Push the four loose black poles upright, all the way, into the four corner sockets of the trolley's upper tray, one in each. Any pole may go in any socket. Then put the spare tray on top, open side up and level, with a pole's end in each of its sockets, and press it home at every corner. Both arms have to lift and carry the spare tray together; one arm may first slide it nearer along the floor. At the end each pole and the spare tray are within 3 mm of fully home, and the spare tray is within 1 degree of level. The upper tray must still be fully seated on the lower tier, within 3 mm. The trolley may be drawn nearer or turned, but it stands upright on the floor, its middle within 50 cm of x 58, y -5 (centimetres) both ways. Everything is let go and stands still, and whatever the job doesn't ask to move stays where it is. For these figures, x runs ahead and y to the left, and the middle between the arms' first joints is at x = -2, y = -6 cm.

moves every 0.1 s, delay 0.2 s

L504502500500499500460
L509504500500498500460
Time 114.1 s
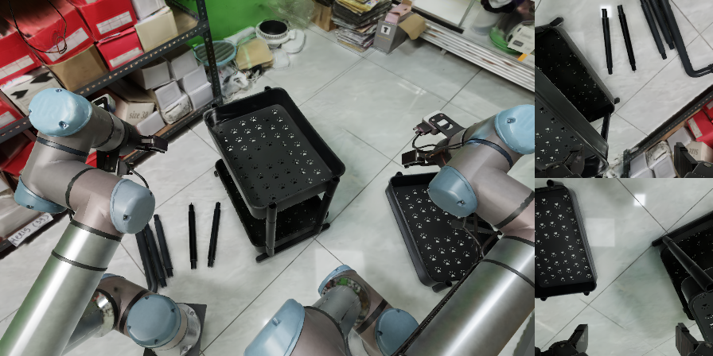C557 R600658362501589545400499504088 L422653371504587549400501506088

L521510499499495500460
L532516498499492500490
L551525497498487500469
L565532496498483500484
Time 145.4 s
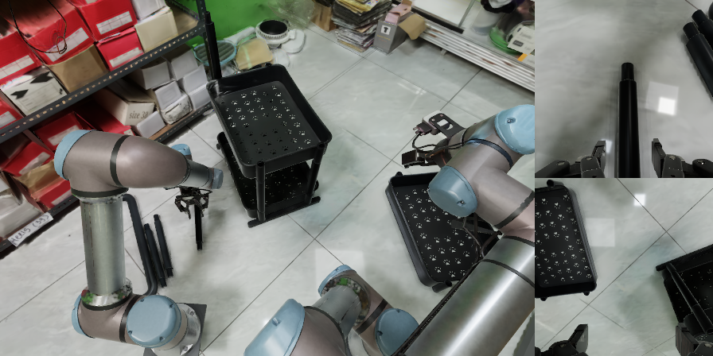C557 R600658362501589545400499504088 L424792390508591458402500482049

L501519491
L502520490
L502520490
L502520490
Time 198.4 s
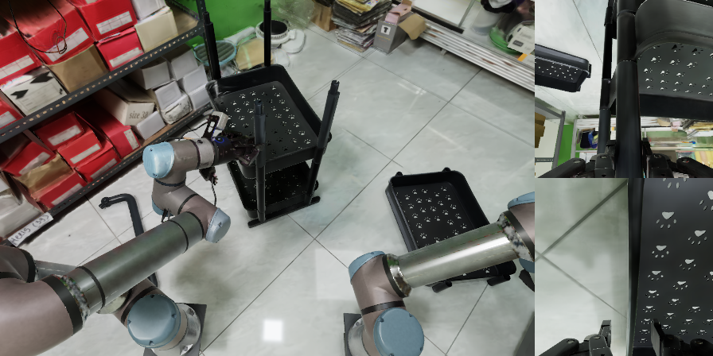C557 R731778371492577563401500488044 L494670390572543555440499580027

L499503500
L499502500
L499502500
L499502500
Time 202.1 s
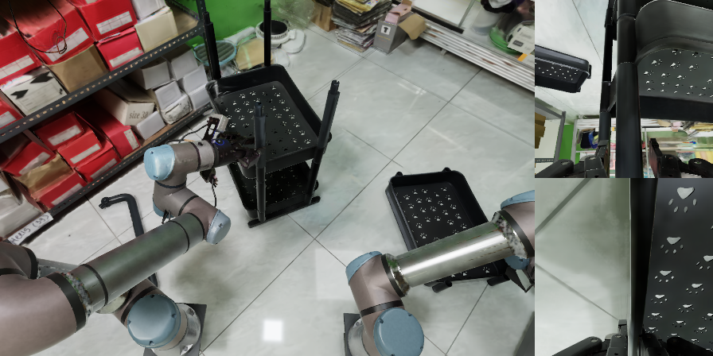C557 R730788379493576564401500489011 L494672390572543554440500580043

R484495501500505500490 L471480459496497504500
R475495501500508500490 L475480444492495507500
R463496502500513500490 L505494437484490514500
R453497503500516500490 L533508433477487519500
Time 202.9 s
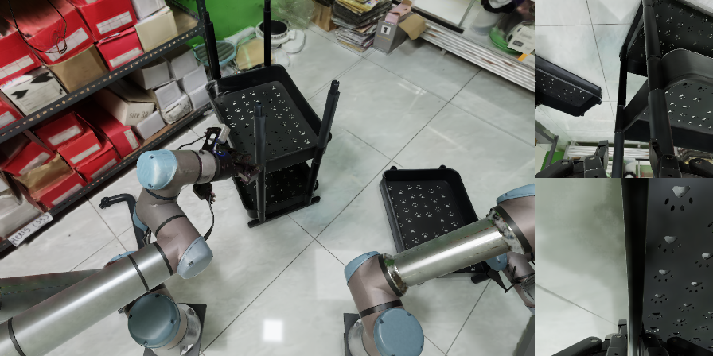C557 R720787380500577564400500501011 L492669372561560551433504574044

R433498504501521500490 L596515469477499526500
R433498505500520500490 L600505493482510522500
R437498505500519500490 L599509521487513516500
R442498505500517499490 L597516541490513511500
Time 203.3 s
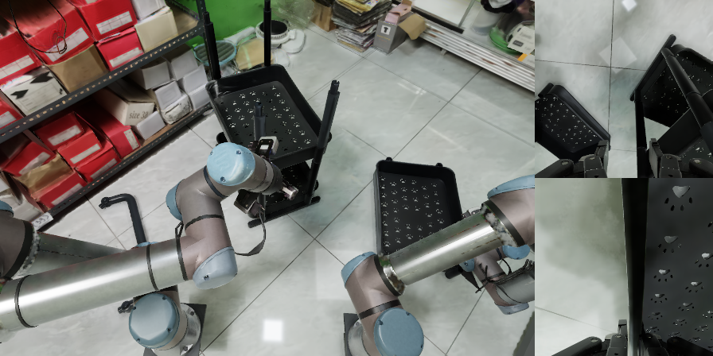C557 R702787382513576563402499520011 L515676356536586537424503565044

R451499504500515499490 L588532556494503506500
R458500504500512499490 L581547564496494503500
R468503502500509500490 L575557568498487502500
R476506502500507500490 L572564569499483501500
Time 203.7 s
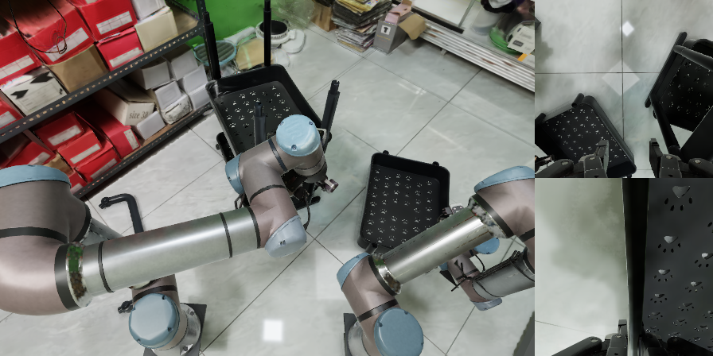C557 R688786384522576560406500535011 L539679362528592527430501571044

R485505501500504500490 L569567570500480501500
R491505501 L569569570500479500500
R495503500 L568569570500478500500
R497502500 L568569570500478500500
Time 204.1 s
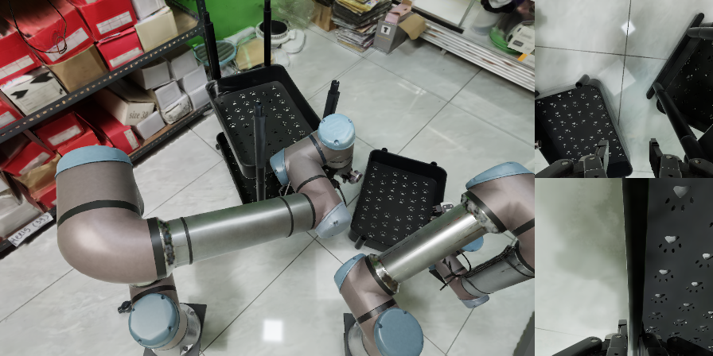C557 R682787384526576559409500541011 L557694378524593529421501562044

R499502500 L568570570500478500500
R499502500 L568570570500478501500
L566572569502480500500
L564574568503482499500
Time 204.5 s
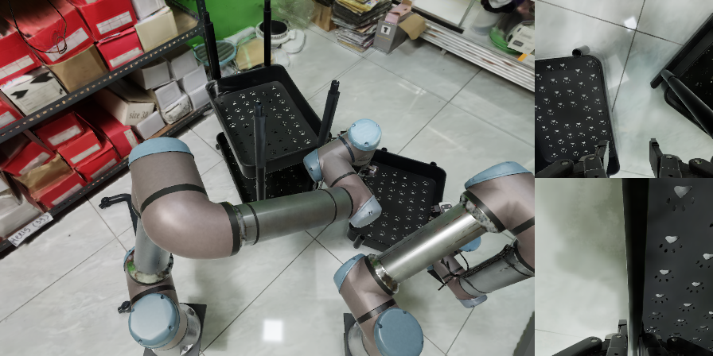C557 R681787385527576559409500541011 L572708392519593532413501549044

L560579566507488498500
L556584564510493496500
L551589561515499495500
L546593558519504493500
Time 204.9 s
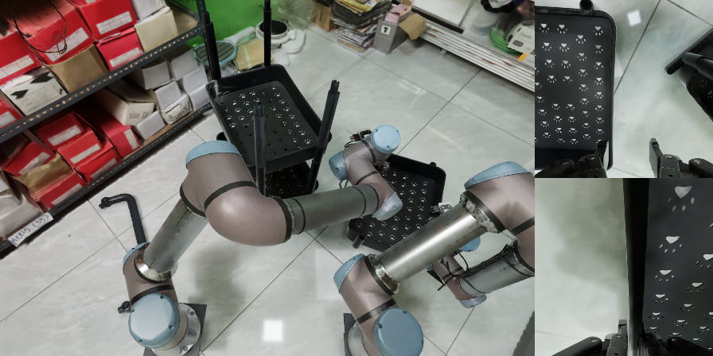C557 R681788385527576559409500541011 L589726408513592536406500534044

L539592551521508493500
L534590546521509493500
L524583534516508495500
L516578524512506497500
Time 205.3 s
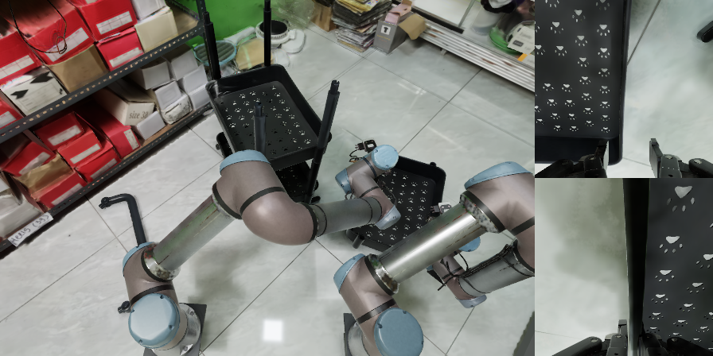C557 R681788385527576559409500541011 L603747422518586547406501534044

L509567515507504498500
L504558509504502499500
L502543505
L501532503
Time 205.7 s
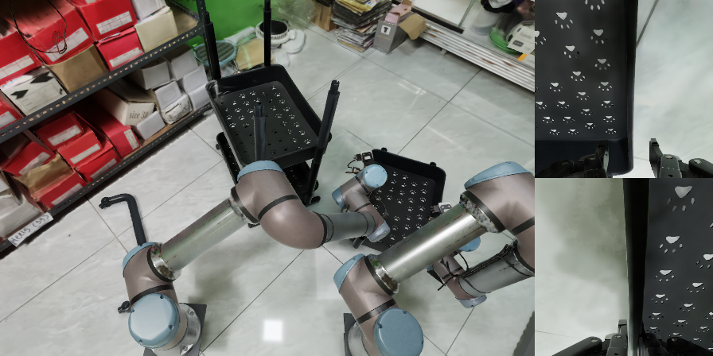C557 R681788385527576559409500541011 L609769429525578557409500540044

L500520502
L500512501
L500506501
L500503501
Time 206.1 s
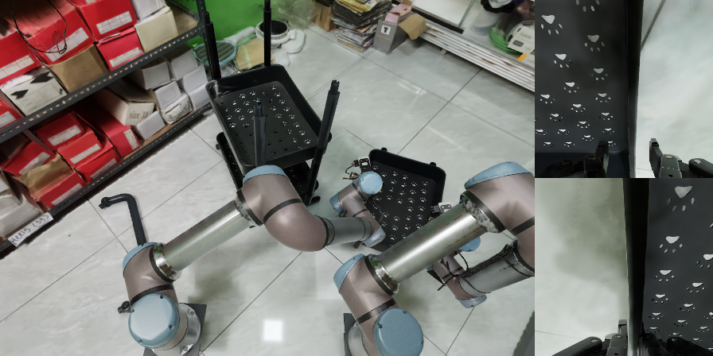C557 R681788385527576559409500541011 L609778430526578558409500541044

hold
hold
hold
hold
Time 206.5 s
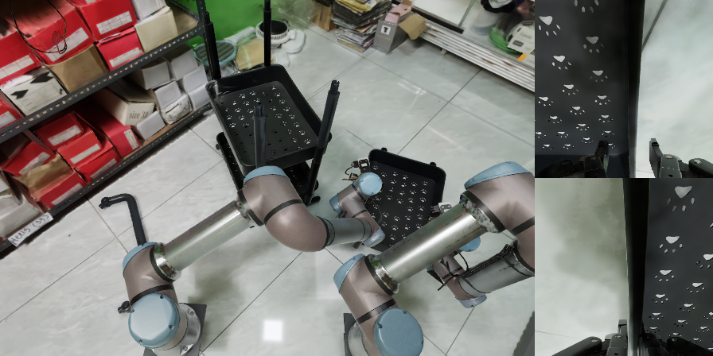C557 R681788385527576559409500541011 L609779430526577558409500541044

hold
L498504502501499500500
L497508503501498500500
L498514507
L499518510
L502520513
L504521515
L504519513
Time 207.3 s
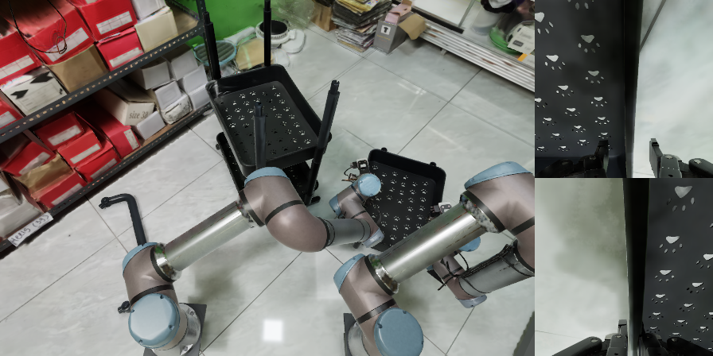C557 R681788385527576559409500541011 L609782432525577559408500540044

L504517511
L503512508
L502508505
L501505502
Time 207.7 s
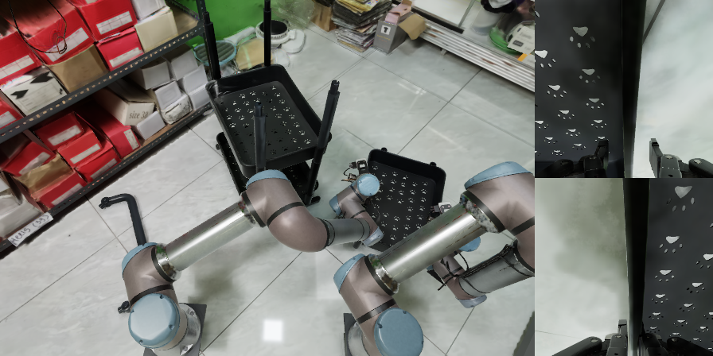C557 R681788385527576559409500541011 L610786435525577559408500539044

L500503501
hold
hold
hold
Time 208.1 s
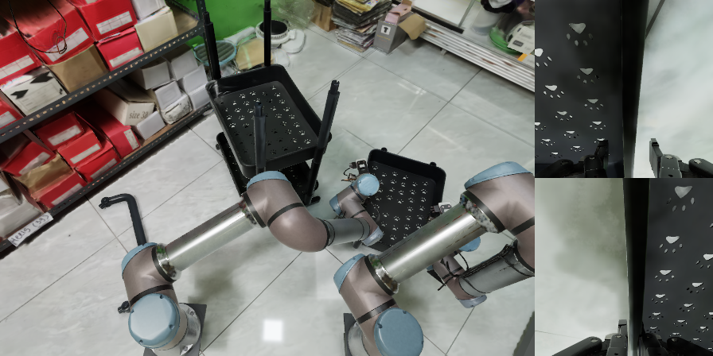C557 R681788385527576559409500541011 L610788436525577559408500539044

hold
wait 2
L500499499500499500460
L500499499500499500460
L500499499500499500460
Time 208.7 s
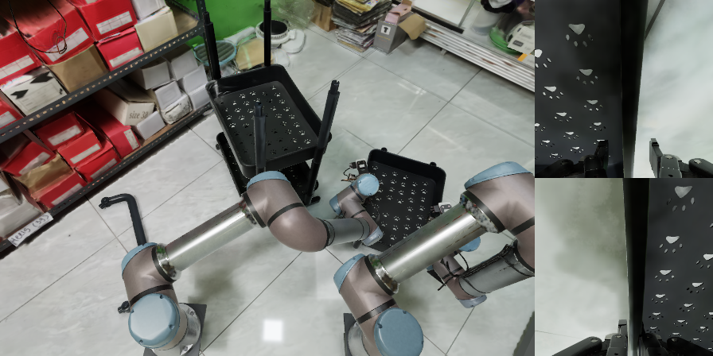C557 R681788385527576559409500541011 L610788436525577559408500539044

hold
L501498499500500500469
L502498500500500500483
R500495500 L500493501500500500490
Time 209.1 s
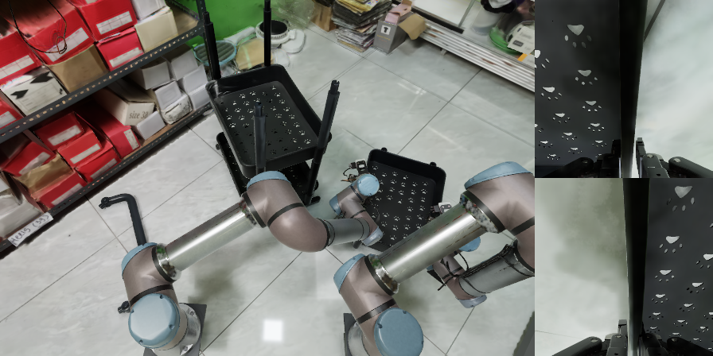C557 R681788385527576559409500541011 L610788436524577559408500539014

R500490500 L500488501500500500490
R499475500 L499474501501500500490
R499463499 L498461500
R496443498 L496441499
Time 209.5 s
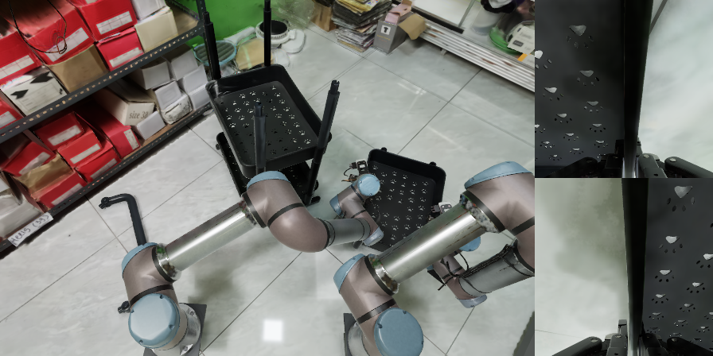C557 R681787385527576559409500541011 L610787436524577559408500539011

R494427497 L493425498
R491411495 L490410496
R488401494 L487399495
R485394493 L485393494
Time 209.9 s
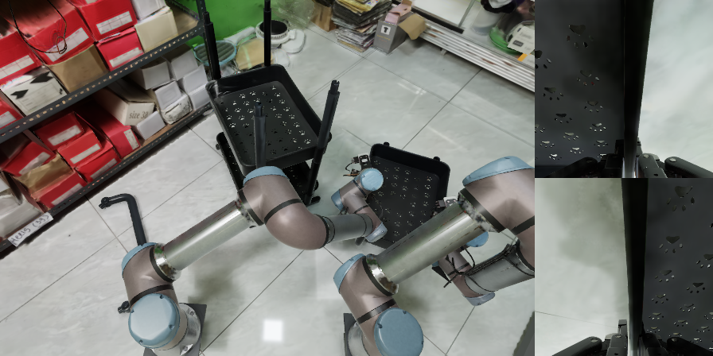C557 R680775384527576559409500541011 L610775435524577559408500538011

R483391492 L483390493
R482389491 L481388492
R480389491 L480388491
R479388490 L479387491
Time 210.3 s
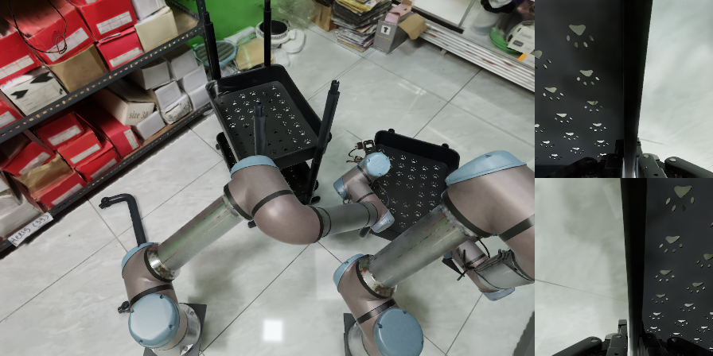C557 R677750383527576559409500541011 L607750434524577559408500539011

R479388490 L479387491
R478388490 L478387490
R478388490 L478387490500499500490
R478388490501499500490 L477387490
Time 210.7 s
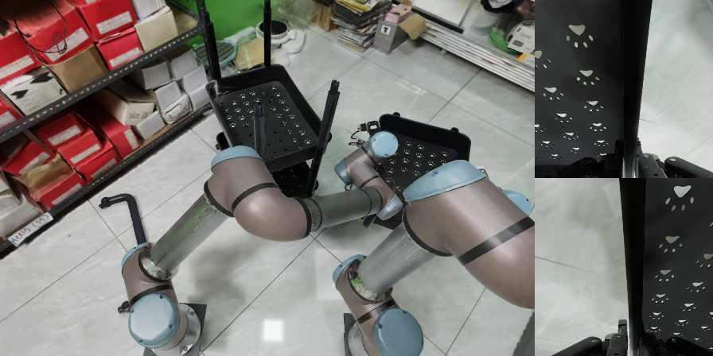C557 R673726381527576559409500541011 L603727432524577559408499539011

R477387490 L477386490
R477387490 L476386490
R476387490 L475386489
R475387490 L474387489
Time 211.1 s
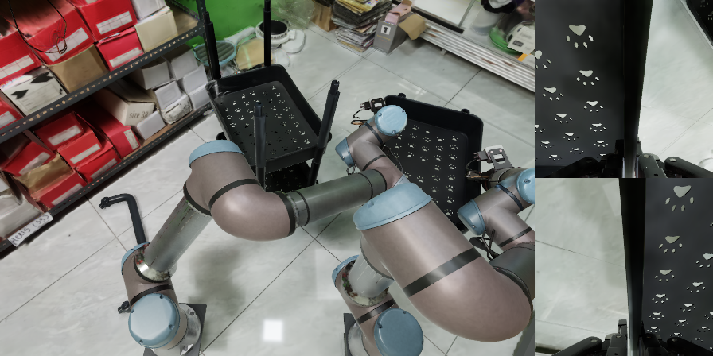C557 R668700379526576559409500541011 L597700430524577559407499538011

R473388491500499500490 L472387489500499499490
R471388492 L470388489
R469389492500498500490 L468388489500498499490
R467390493 L464389489
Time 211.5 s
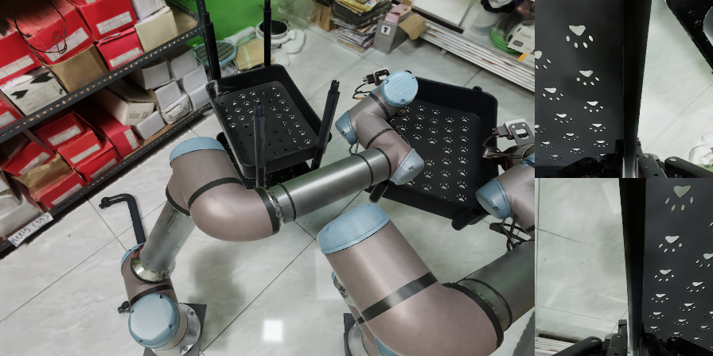C557 R663673377526576559409500540011 L592673427523577559407499538011

R464391494500497500490 L461389489500497499490
R460393496500496500490 L455391489500496500490
R456395498500495500490 L451393489500496500490
R447401502500494500490 L440399489500494500490
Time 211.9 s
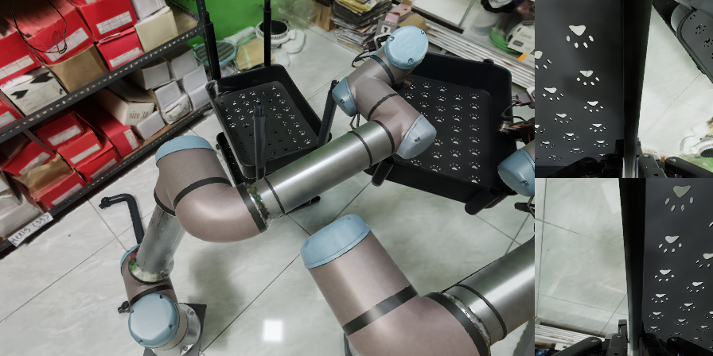C557 R655643376525576560408500539011 L583643425523577560407500536011

R440406506500493500490 L430405489500493500490
R427425517500490500490 L414424492500491499490
R417443527500488500490 L401441495500488499490
R410462541500485500490 L392460501500486499490
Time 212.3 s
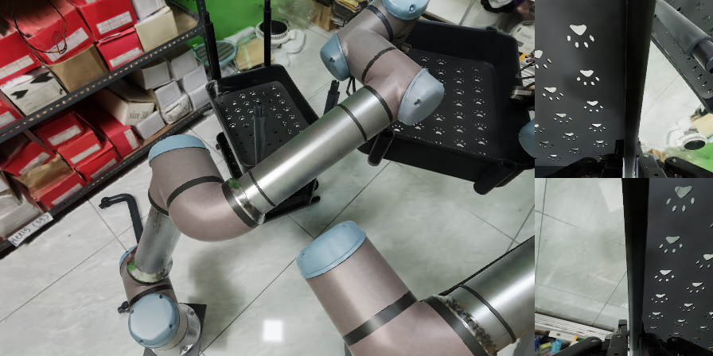C557 R643619377523576561406500535011 L569619423520577561405499532011

R406475552500484500490 L387474507500484500490
R405485562500482500490 L386484513500483500490
R404490570500482500490 L386490518501482500490
R404494575500481500490 L388494521501481500490
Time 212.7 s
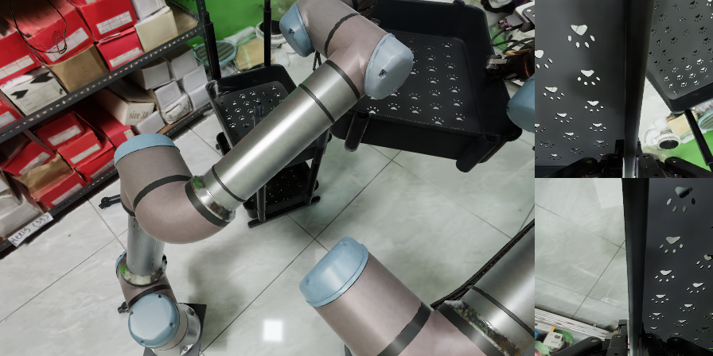C557 R623608386516576563403500524011 L545608424513577562402500521011

R404496579500481500490 L389496523501481500490
R403497582500481500490 L391497525500481500490
R403498584500481500490 L393498527500481500490
R402499586500481500490 L395499528500481499490
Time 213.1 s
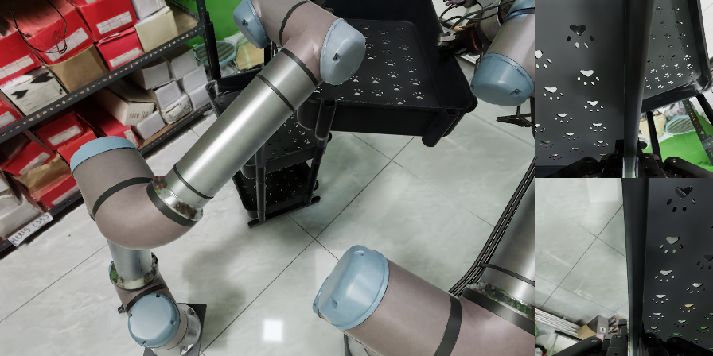C557 R602606405506576564400500508011 L518606430503577564400499506011

R401500587500480500490 L396500528500480500490
R402501587500480500490 L399500528500481500490
R402502586500481500490 L402500528500481500490
R408503581500482500490 L409501527500482500490
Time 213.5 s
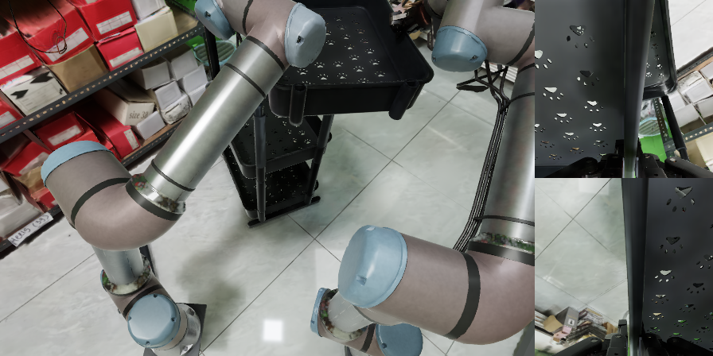C557 R580605426495576564400500492011 L493606437493577564401500489011

R413504576500483500490 L416502525500483500490
R424506567500485500490 L428505524500485500490
R432508560500487500490 L437506521500487500490
R443508550500489500490 L448507518500489500490
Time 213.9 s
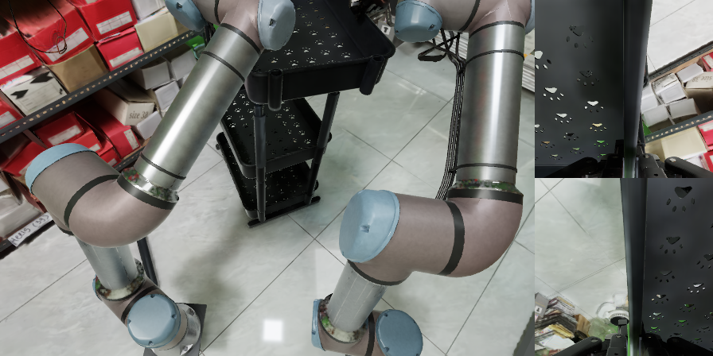C557 R558605447485576563403500477011 L471606445483577562403500474011

R452508541500491500490 L457507516500491500490
R464507531500493500490 L468506512500493500490
R473506523500495500490 L477504509500495500490
R483504514500497500490 L485503507500497500490
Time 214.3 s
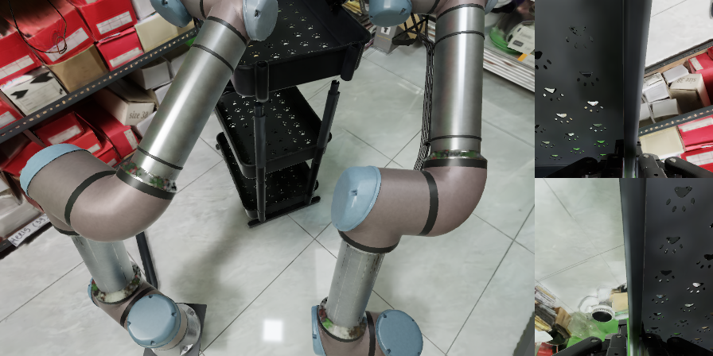C557 R545607461479576561405500468011 L458607449477577560406499465011

R490503508 L491501505
R494503504 L495501503
R497502502 L498500502
R498502501 L499500502
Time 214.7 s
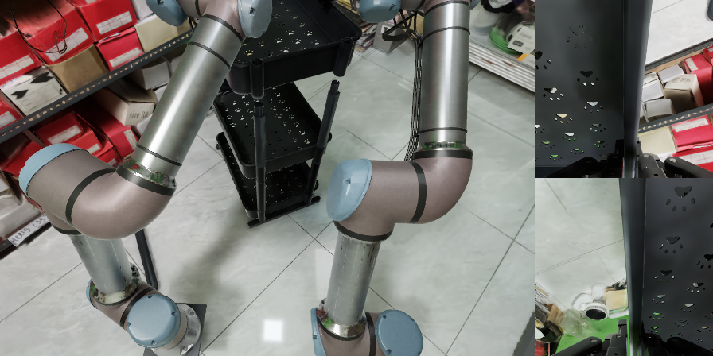C557 R540608465477576561406500465011 L453608451475577559407499462011

R499502501
R499501501
hold
hold
hold
